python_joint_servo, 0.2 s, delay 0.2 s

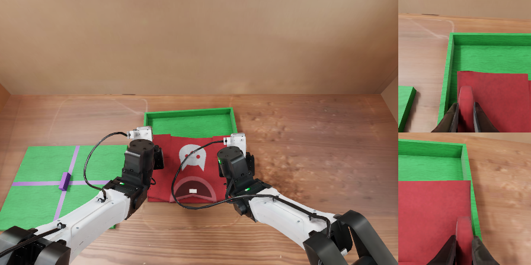R joints 30 100 49 13 30 11, 430 -112 109, 84 -10 -53, -3 -99 15, 11. L joints -20 95 47 15 -20 -13, 442 161 133, 86 6 -51, 8 -100 3, 12. Camera 62 5 783, 55 0 -83, -1 -100 0
right.servo_j([0.518, 1.737, 0.863, 0.231, 0.516, 0.189])
right.gripper.move(0.011)
left.servo_j([-0.352, 1.664, 0.824, 0.265, -0.346, -0.219])
left.gripper.move(0.012)

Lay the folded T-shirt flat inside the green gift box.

right.servo_j([0.423, 2.039, 1.337, -0.069, 0.388, 0.155])
right.gripper.move(0.000)
left.servo_j([-0.257, 1.987, 1.251, 0.000, -0.242, -0.197])
left.gripper.move(0.000)
